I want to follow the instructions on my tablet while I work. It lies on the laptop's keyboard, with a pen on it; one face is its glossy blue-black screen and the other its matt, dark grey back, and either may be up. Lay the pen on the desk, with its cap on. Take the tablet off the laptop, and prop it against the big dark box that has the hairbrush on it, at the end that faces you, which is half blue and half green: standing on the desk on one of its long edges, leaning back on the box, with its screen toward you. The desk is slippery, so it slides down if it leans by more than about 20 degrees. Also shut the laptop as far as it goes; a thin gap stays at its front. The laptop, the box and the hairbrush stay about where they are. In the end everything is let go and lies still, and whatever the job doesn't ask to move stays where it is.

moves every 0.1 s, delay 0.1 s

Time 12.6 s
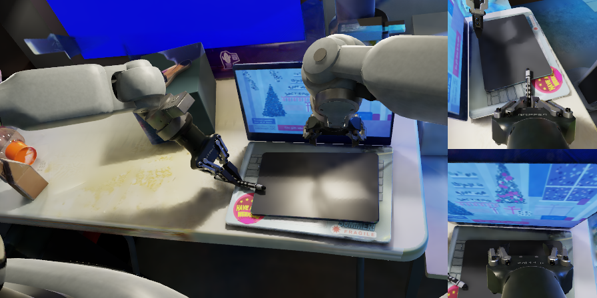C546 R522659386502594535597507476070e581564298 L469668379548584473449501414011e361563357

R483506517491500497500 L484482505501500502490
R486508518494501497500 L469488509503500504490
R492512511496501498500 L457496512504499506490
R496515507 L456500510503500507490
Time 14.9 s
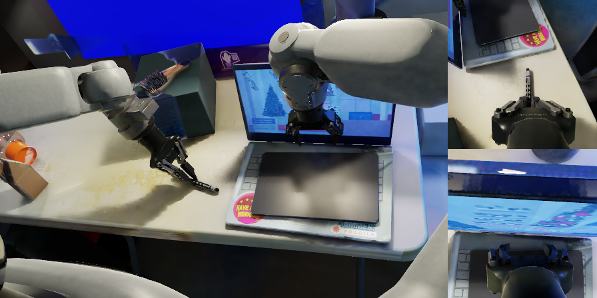C546 R515667393505597522597500475070e569567314 L441671387535592480449500414017e351559350

R499505501498500501500 L499499501500499500505
R499506500497499501500
R500506500
R499506499498500501500
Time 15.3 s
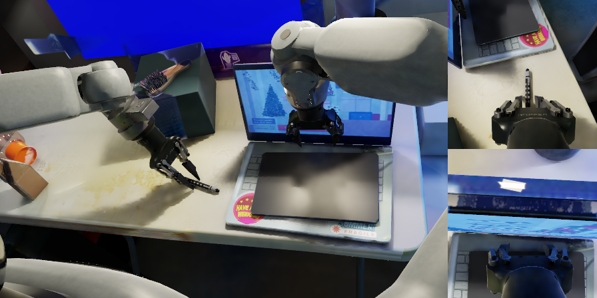C546 R515668394505598519597500476070e568568315 L441671387535592480450500414027e351559350

R499505498
R499505499
R499506499
R499506499
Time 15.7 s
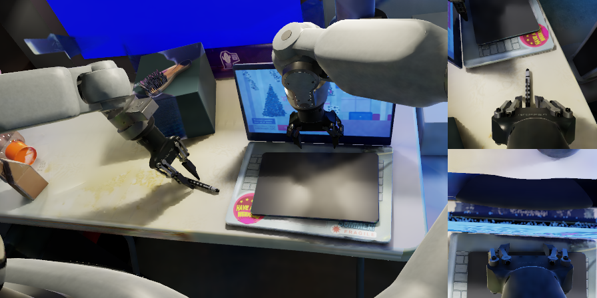C546 R515670394504598518597501476070e568569315 L441671387535592480450500414027e350559350

R499505499
R499505499
R500500500
hold
R500499500
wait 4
R498500495 L500490500
R497500490 L500480500
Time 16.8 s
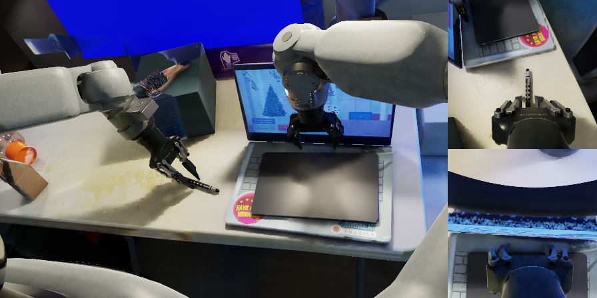C546 R515670393504598518597501476070e568569315 L441670387535592480450500414027e350558349

R497502487 L500460496504499498500
R498503487 L499447491508497497500
R498503484 L498438482517495493500
R497503480 L499437473523493491500
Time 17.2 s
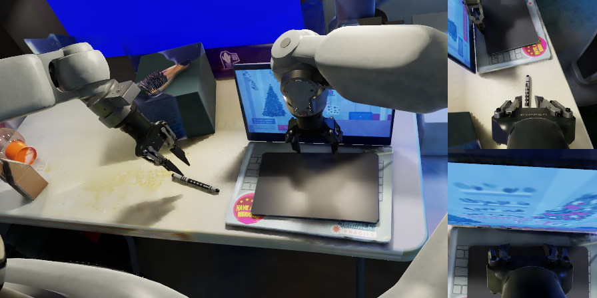C546 R514670390504598518597501475070e569569314 L439653386539592491455510411027e340555340

R495504475 L500436465524493490500
R494504472 L503434467524495491500
R493504470 L502439473522495492500
R493504470499499499500 L502444478520495493500
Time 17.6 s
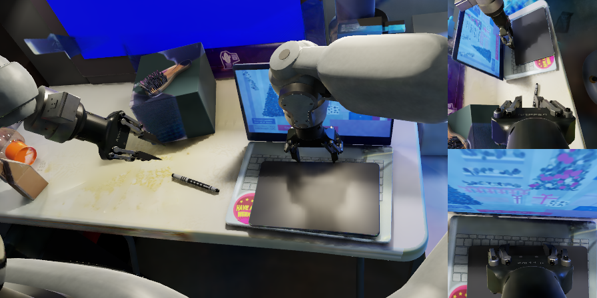C546 R513670383504598519597501475070e572568311 L437626378550583526469544416027e320564314

R493504471 L502460484514497495500
R493504471 L502473488509499497500
R494504472 L500488495504499499500
R495504474 L500496498
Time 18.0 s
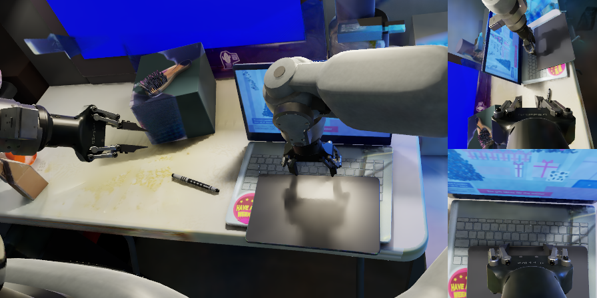C546 R510670374505598520597500475070e574568308 L437611372554573542477560424027e315573303

R497498487
R500491499
R503477503503497500500
R505466503508494500500
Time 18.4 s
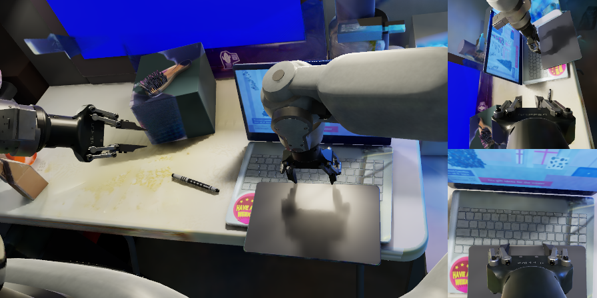C546 R510668371505598519597500476070e576567305 L437610372554573542477561424027e315574302

R504473495516487500500
R502485490522481501500
R500494479522479501500
R499496478522479500500
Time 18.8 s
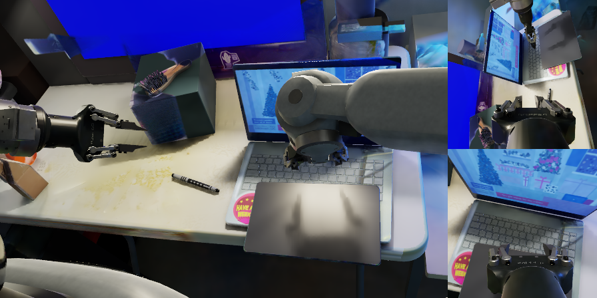C546 R512658373500590544600502497070e584566291 L437610372554573542477561424027e315574302

R498496477521479501500
R499497477521480501500e519508431
R503497478521481500500e513505429
R503498477521481499500
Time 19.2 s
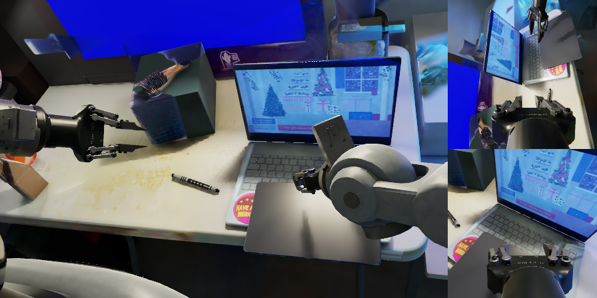C546 R512653369483569570596496527070e592571265 L437610372554573542477561424027e315574302

R506498477521482498500
R507501475520482497500
R510501475520482494500
R513503474521483492500
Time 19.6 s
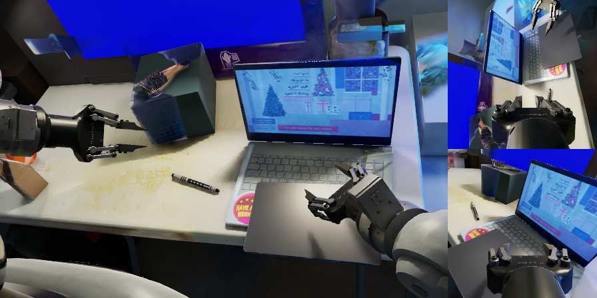C546 R511649362463545581583477550070e592573239 L437610372554573542477561424027e315574302

R515504471521485490500
R516506468521486488500
R517506465520487485500
R520507464520489483500e483506457
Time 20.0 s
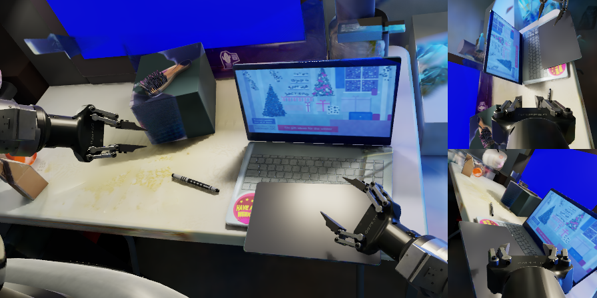C546 R514646351448525582563446556070e588573223 L437610372554573542477561424027e315574302

R521506462520492481500e477509449
R522505462521494481500
R521504460520495480500
R523507458520496479500
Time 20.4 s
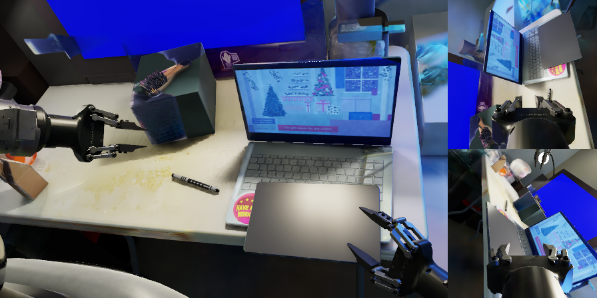C546 R519647335443516580535416542070e580575206 L437610372554573542477561424027e315574302

R520509461521496479500
R517515464521496480500
R504529485519497487500
R492543503516498494500
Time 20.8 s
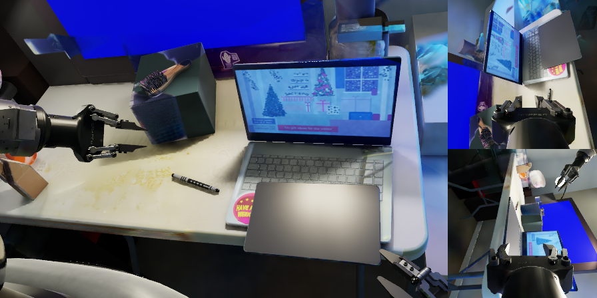C546 R524651319441509580505401515070e570580194 L437610372554573542477561424027e315574302

R486538509511498498500e516542531
R489528509506499500500e500538514
R494513506
R499504503
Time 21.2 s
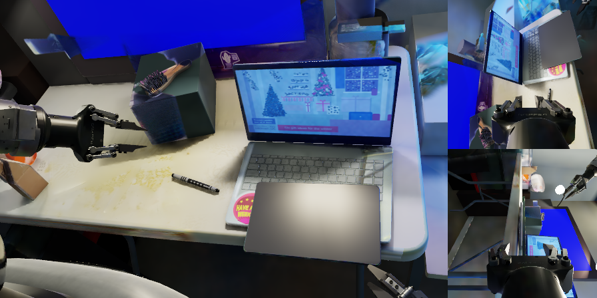C546 R520663321439501580501400502070e574594202 L437610372554573542477561424027e315574302

hold
hold
hold
hold
R496500504500500500460
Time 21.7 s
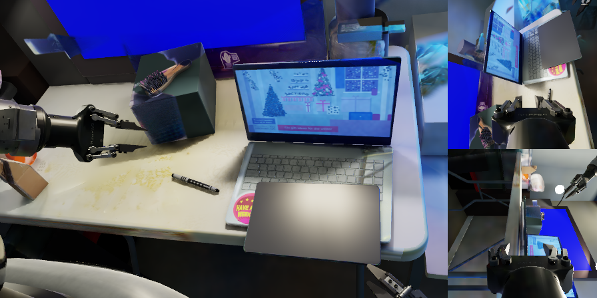C546 R520664322439500580501400501070e573596202 L437610372554573542477561424027e315574302

R493500508500500500460
R487499517500500500466
R482498523500500500485
R481496524501500501495
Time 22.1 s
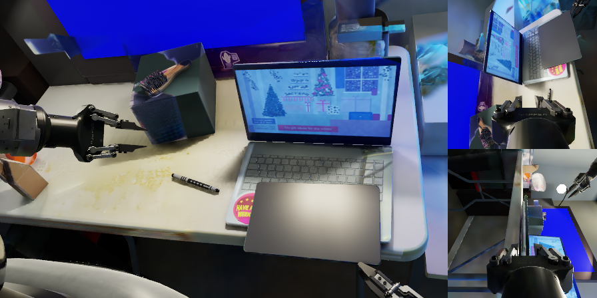C546 R517665326440501580501400502029e572599202 L437610372554573542477561424027e315574302

R483497521
R487498516
R490498513
R494499507
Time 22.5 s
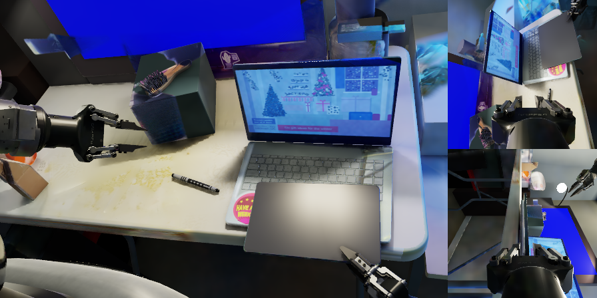C546 R511664334440500580501400501027e570606204 L437610372554573542477561424027e315574302

R497499502
hold
hold
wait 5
R500500500500500500473 L500500500500500500505
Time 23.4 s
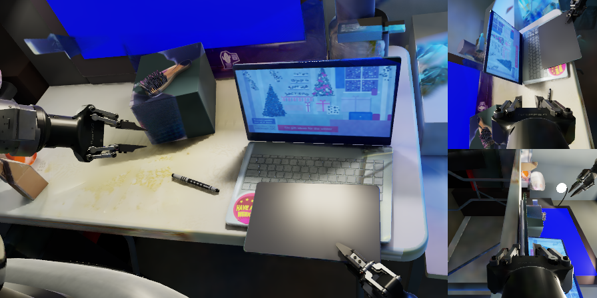C546 R510664335440500580502400501027e570608204 L437610372554573542477561424027e315574302

R500500500500500500473 L500500500500500500505
R500500500500500500483
R500499500500500500493
R500499500500500500493
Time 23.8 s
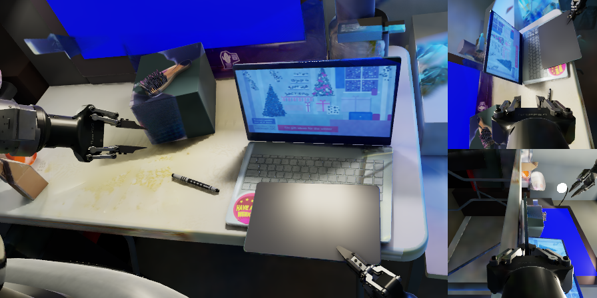C546 R510664335440500580501400501008e570607204 L437610372554573542477561424032e315574302

R500499500500500500493
R500489501
R500479501
R494464505498499500493
R487453509495498500493
R471445518488495498493
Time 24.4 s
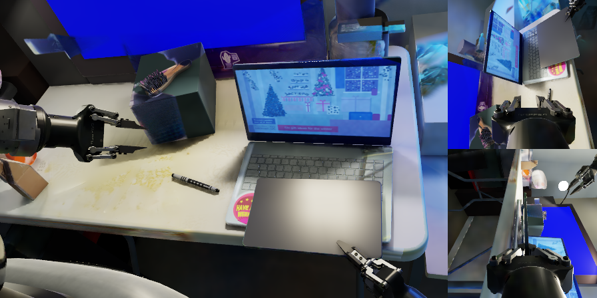C546 R510657336440505580501400507008e574599206 L437610372554573542477561424032e315574302

R458444526481494497493
R447441529480493499493
R443442529480494501493
R442451531480496503493
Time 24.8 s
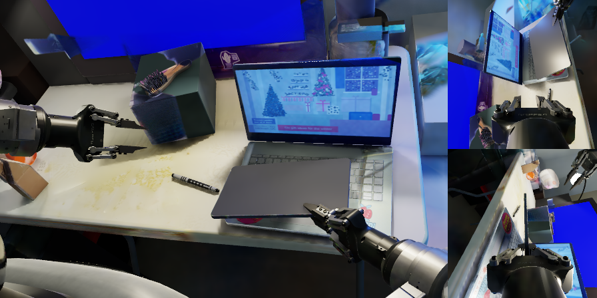C546 R497640348437528573501407536008e585580222 L437610372554573542477561424032e315574302

R440462531479497502493e502398635
R433470534479500505493e482433619
R427472535480502509493e473460604
R431475534482503510493e469477586
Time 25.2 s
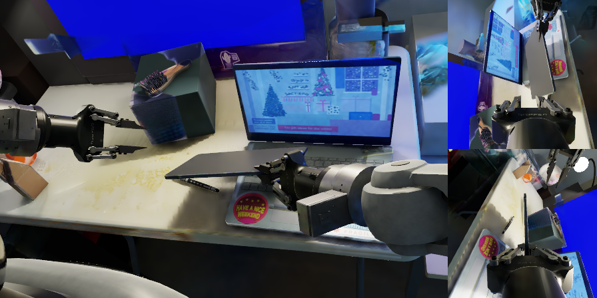C546 R477629362436544563510423563008e589550265 L437610372554573542477561424032e315574302

R442477534486504509493
R461482527491504507493
R473486519495503505493
R488491512498502502493
